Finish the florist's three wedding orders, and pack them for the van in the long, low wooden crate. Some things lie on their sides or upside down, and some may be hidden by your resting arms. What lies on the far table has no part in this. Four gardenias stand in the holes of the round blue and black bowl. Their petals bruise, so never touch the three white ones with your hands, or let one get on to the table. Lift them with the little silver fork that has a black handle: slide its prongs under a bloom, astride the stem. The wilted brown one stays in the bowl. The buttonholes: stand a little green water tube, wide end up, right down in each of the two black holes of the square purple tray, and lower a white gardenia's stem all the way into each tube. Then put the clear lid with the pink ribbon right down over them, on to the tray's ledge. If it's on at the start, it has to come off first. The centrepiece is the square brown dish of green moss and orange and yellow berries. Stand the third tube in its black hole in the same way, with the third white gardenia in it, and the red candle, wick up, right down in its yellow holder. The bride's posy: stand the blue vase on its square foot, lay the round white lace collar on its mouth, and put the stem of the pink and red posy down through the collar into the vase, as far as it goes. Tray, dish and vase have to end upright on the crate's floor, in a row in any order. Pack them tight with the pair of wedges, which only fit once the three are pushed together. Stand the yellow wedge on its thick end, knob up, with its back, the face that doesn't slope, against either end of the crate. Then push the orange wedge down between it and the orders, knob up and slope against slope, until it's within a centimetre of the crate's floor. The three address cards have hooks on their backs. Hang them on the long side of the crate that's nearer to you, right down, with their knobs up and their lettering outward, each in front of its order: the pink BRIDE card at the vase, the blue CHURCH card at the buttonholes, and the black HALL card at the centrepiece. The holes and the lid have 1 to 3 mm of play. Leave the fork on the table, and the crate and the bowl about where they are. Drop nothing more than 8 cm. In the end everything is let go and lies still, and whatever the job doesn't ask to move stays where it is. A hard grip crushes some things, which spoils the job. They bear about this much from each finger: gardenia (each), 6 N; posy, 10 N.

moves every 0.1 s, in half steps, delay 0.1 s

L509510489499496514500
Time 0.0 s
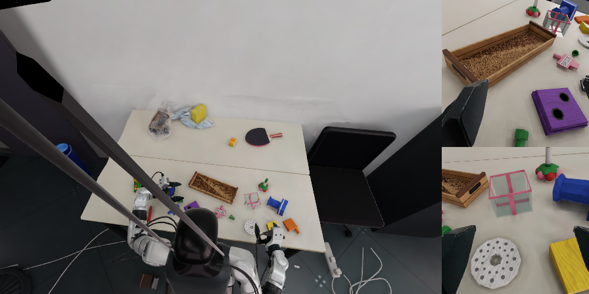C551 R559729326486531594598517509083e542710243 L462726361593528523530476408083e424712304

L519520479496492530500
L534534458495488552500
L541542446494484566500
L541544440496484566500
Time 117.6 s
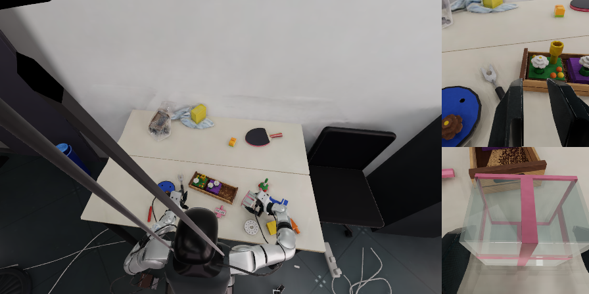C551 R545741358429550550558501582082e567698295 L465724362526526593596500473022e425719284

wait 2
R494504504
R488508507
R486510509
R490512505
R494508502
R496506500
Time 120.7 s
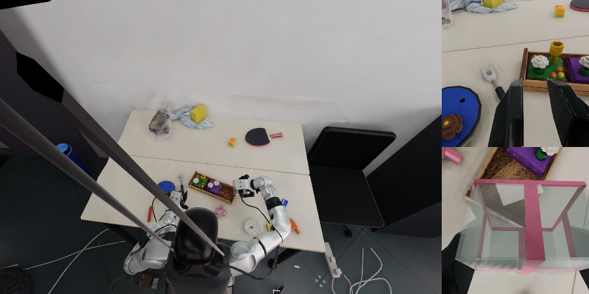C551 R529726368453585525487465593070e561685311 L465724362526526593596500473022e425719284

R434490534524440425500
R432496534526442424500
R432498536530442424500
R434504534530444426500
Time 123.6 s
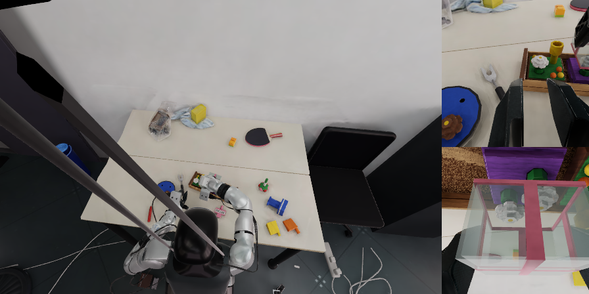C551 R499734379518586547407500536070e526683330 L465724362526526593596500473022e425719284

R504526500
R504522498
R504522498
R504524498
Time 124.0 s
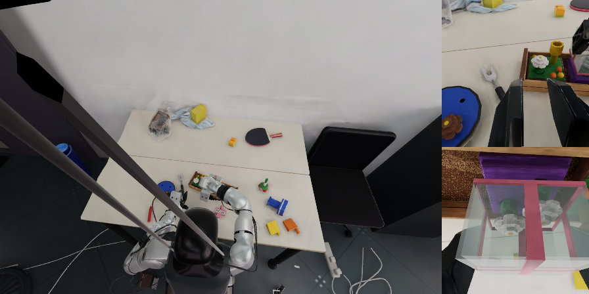C551 R499737379519586547407500536070e525685329 L465724362526526593596500473022e425719284

R502522498
R504516498
R504510498
R504508500
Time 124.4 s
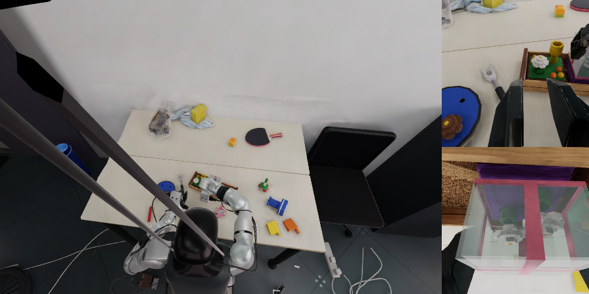C551 R499739379519586547407500536070e525686329 L465724362526526593596500473022e425719284

R504508502
R504508502
R502508500
R502506498
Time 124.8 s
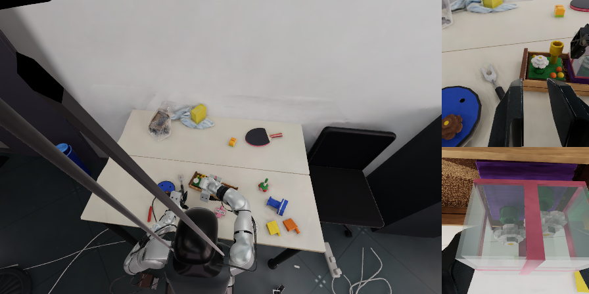C551 R499739380519586547407500537070e525686329 L465724362526526593596500473022e425719284

R502506496
R502506496
R502506496
R502504498
hold
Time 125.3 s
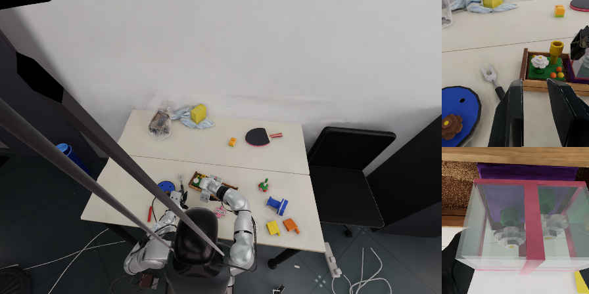C551 R499740380519586547407501537070e525686329 L465724362526526593596500473022e425719284

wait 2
R500504500
R500506500
R500508500
R498508500
R500512502
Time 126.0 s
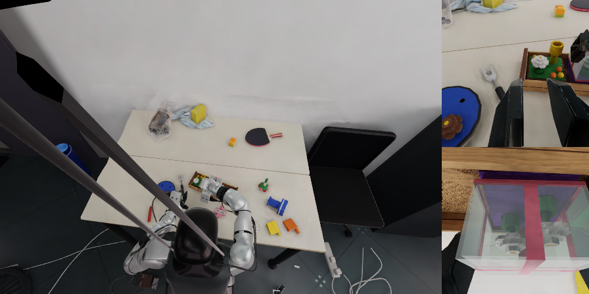C551 R500741379519587546407501537070e525687329 L465724362526526593596500473022e425719284

R500514502
R500512502
R500504502
hold
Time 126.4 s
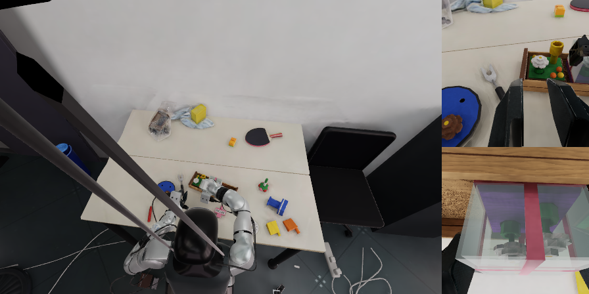C551 R500743379519587546407501537070e524688329 L465724362526526593596500473022e425719284

hold
hold
R500502500500500500514
R500502500500500500509
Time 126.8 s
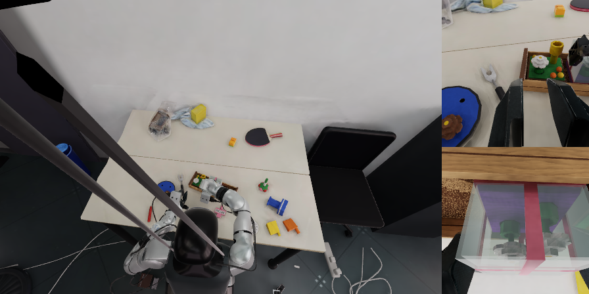C551 R500743379519587546407501537072e524688329 L465724362526526593596500473022e425719284

R500502500500500500505
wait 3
R498486500
R498474500
R498456498
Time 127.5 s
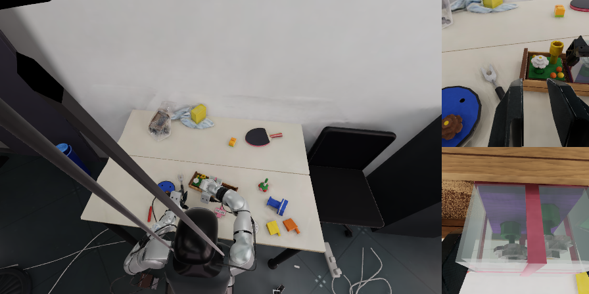C551 R500743380519586547407501537079e524688329 L465724362526526593596500473022e425719284

R498446496
R498448494
R498452494500500502500
R516462491503514510500
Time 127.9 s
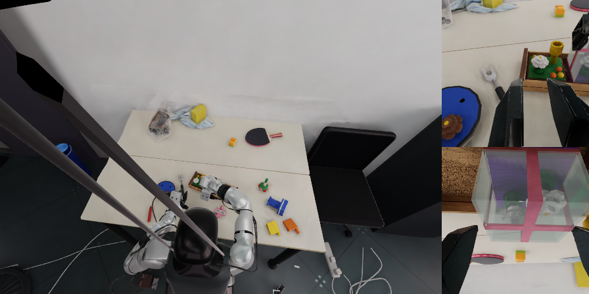C551 R500734380520586547407501537079e527683329 L465724362526526593596500473022e425719284

R535470488507526516500
R553480485513538521470
R563490480515544523470
R577496476520552529483
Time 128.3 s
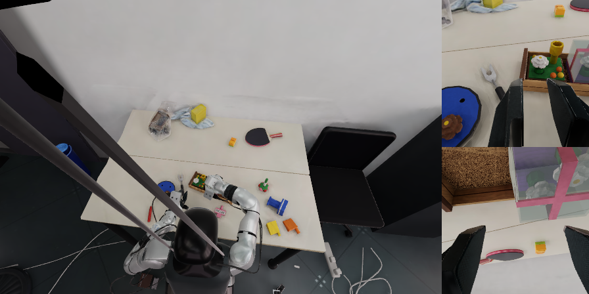C551 R509730378521585548416492553059e535682328 L465724362526526593596500473022e425719284

R587496473524558531500
R600502464530566532500
R608506460536572534500
R614506454540574532500
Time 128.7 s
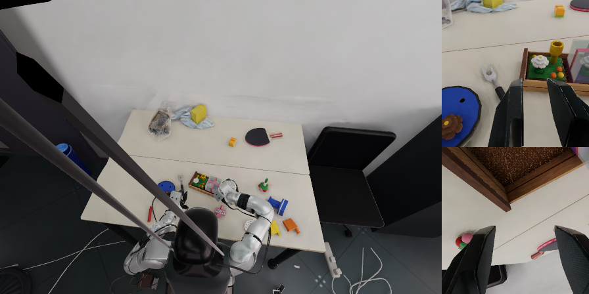C551 R528733372527583549445472579050e549685322 L465724362526526593596500473022e425719284

R613502452542574528500
R615500449541572524500
R617500447541572520500
R615498447541570516500
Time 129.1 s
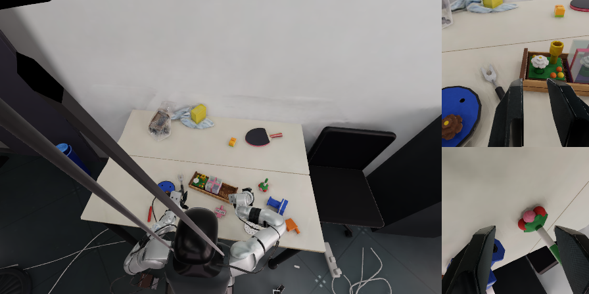C551 R551736362540577550491450586050e560691311 L465724362526526593596500473022e425719284

R611496448543568512500
R592494459536554506500
R571492472530542504500
R540484496522522501500
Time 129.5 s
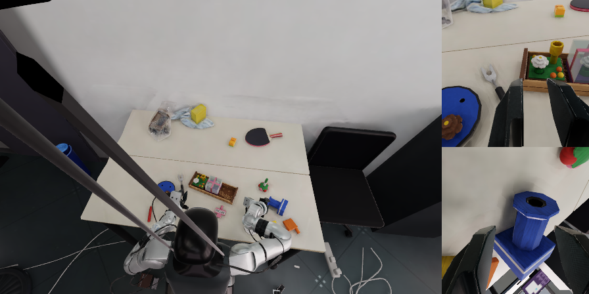C551 R569739351554571545525435572050e565697301 L465724362526526593596500473022e425719284

R518484505514510499500
R504486506506502500500
R500494500
R500496500
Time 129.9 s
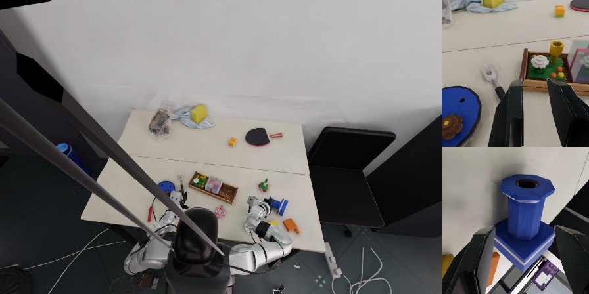C551 R573738351557568546530431565050e565700298 L465724362526526593596500473021e425719284

R502494502
hold
hold
hold
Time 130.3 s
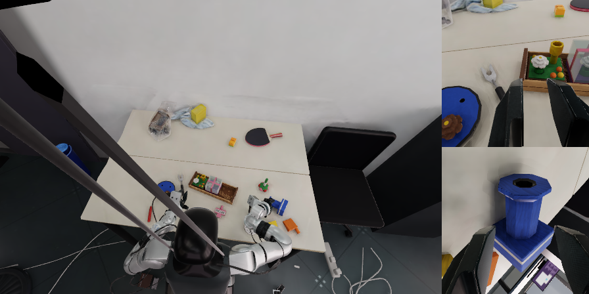C551 R573737351557568546530430565050e565700298 L465724362526526593596500473021e425719284

R508510506
R517520513500502498500
R521524519
R521522519
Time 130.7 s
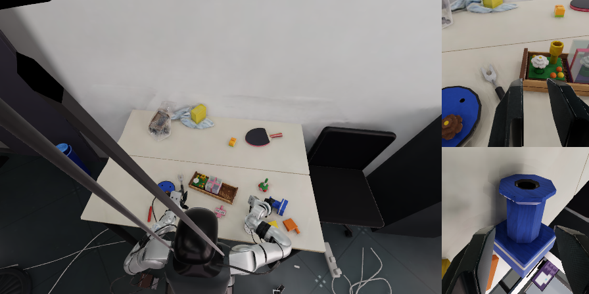C551 R575739352558567546530430565050e565702297 L465724362526526593596500473021e425719284

R519520515
R517518515e490524493
R513516513e490522495
R513508511
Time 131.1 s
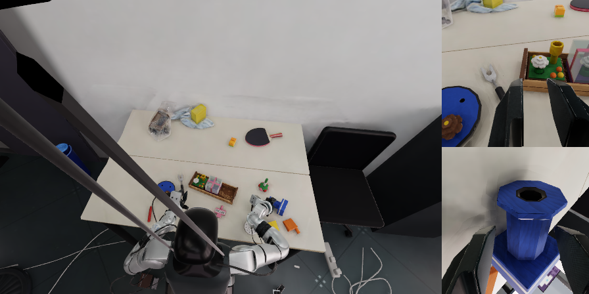C551 R577743355558568546531430565050e563705297 L465724362526526593596500473021e425719284

R511504509
R506506506
R502506504
R500506502
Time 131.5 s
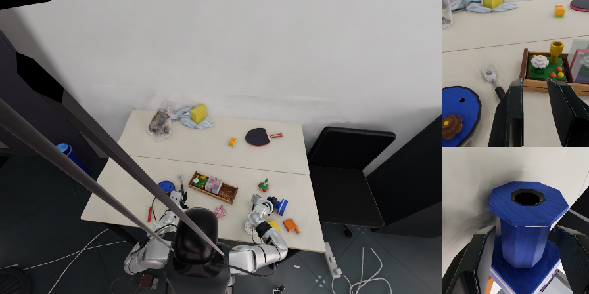C551 R579744356558567546530429564050e563707296 L465724362526526593596500473021e425719284

R498504500500500502472
R498502500500500502472
R498504500500500502484
R498502500500500502486
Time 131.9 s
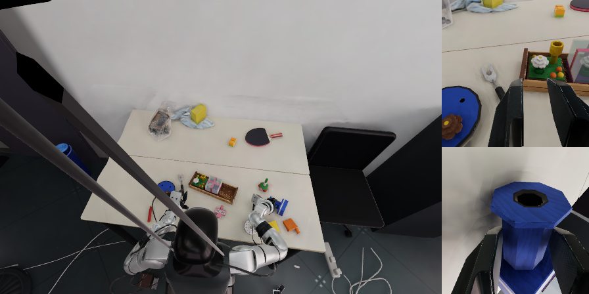C551 R579744356558567546530429564036e563707296 L465724362526526593596500473021e425719284

R496502500500500502486
R496502500500500500486
hold
hold
